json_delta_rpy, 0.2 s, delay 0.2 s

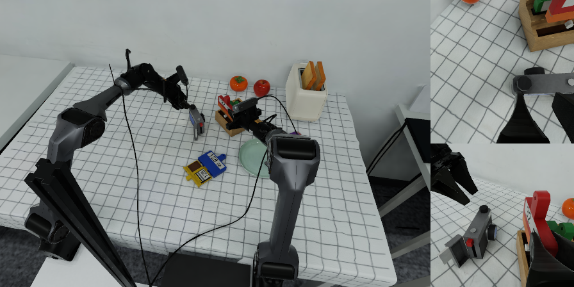R 507 -135 129, 72 65 -25, 67 -74 1, 14. L 534 54 121, 34 -49 -80, -87 -49 -7, 36. Camera -158 -172 766, 61 9 -78, 16 -99 1

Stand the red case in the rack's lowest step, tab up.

{"right": {"grip": 0.00}, "left": {"position": {"x": 1.1, "y": -0.2, "z": -0.4}, "rotation": {"roll": -0.2, "pitch": 0.2, "yaw": 0.6}}}
